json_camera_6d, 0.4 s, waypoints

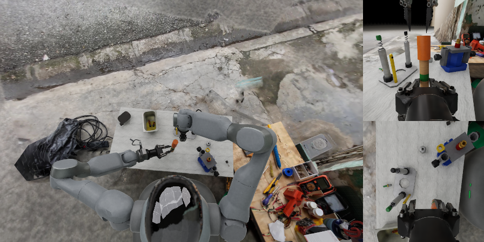R 5 95 1171, -4 35 93, -2 94 -35, 52. L -62 186 1273, 86 -14 49, 36 86 -37, 25. Camera 1553, 1 -39 -92
{"right": {"position": [0.005, 0.095, 1.171], "rotation": [0.999, 0.029, 0.033, -0.016, 0.935, -0.353], "gripper": 0.052}, "left": {"position": [-0.062, 0.186, 1.273], "rotation": [0.366, -0.495, -0.788, 0.356, 0.857, -0.373], "gripper": 0.025}}

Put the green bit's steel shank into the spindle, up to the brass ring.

{"right": {"position": [0.024, 0.047, 1.226], "rotation": [0.918, 0.392, -0.063, -0.393, 0.870, -0.298], "gripper": 0.046}, "left": {"position": [-0.119, 0.170, 1.259], "rotation": [0.643, -0.528, -0.555, 0.374, 0.849, -0.374], "gripper": 0.000}}
